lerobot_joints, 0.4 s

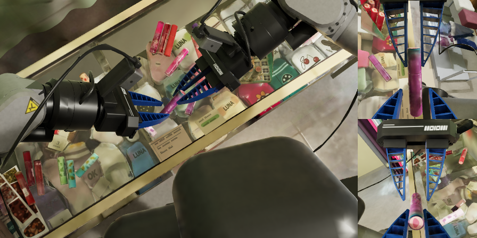R joints -55 -59 47 -93 40 -72 33, 291 -9 195, -36 87 -33, 88 20 -43, 16. L joints -54 81 -48 -123 -52 -50 -62, 274 42 187, -11 -80 -59, -87 -20 44, 31. Camera 106 40 950, 18 -4 -98, -23 -97 0
{"right_j1.pos": -55.2, "right_j2.pos": -58.5, "right_j3.pos": 46.8, "right_j4.pos": -93.4, "right_j5.pos": 39.8, "right_j6.pos": -71.7, "right_j7.pos": 32.6, "right_grip.pos": 16, "left_j1.pos": -54.0, "left_j2.pos": 80.8, "left_j3.pos": -48.4, "left_j4.pos": -122.8, "left_j5.pos": -52.0, "left_j6.pos": -50.0, "left_j7.pos": -62.3, "left_grip.pos": 31}

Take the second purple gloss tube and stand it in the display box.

{"right_j1.pos": -56.2, "right_j2.pos": -74.7, "right_j3.pos": 44.6, "right_j4.pos": -100.2, "right_j5.pos": 44.6, "right_j6.pos": -74.2, "right_j7.pos": 35.2, "right_grip.pos": 0, "left_j1.pos": -59.3, "left_j2.pos": 73.4, "left_j3.pos": -47.7, "left_j4.pos": -113.6, "left_j5.pos": -53.9, "left_j6.pos": -63.9, "left_j7.pos": -47.6, "left_grip.pos": 32}
